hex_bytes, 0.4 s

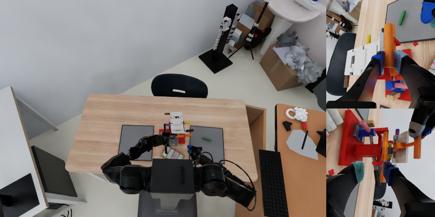R 132 1111 320, -70 24 67, -9 -96 25, 24. L 51 1047 378, 78 50 37, 3 55 -83, 12. Camera 1246, -2 88 47, 100 2 0

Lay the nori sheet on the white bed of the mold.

800800800800800800BAE77890B8539DA7F3A86FFF
